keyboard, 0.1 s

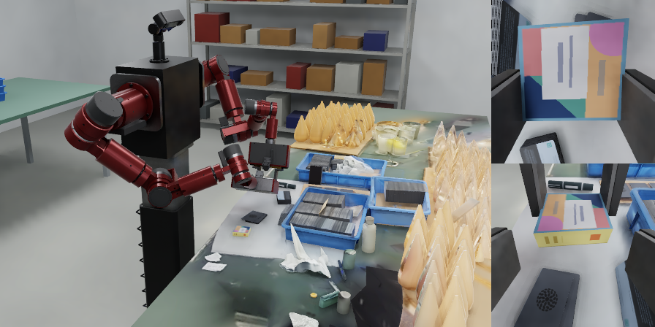R 60 739 1764, 25 47 84, 96 0 -29, 67. L 79 742 1828, -9 94 -33, -97 -1 26, 51. Camera 869, 0 34 94, 100 0 0

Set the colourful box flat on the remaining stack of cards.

R> a3 r5 s11 x1 L> d10 f4 w21 q2 x3
